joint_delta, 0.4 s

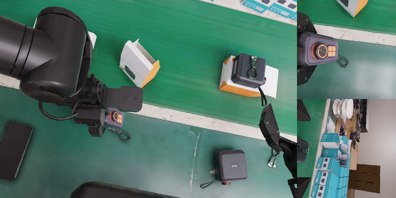R joints 32 -9 -55 -160 -37 53 33, 376 -354 255, 94 23 -26, 25 -97 3, 108. L joints 51 146 56 -134 113 54 8, 263 73 110, 3 -13 -99, -99 -11 -1, 55. Camera 159 35 845, 23 -10 -97, 19 -97 15

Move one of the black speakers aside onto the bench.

L560413481425446335572488
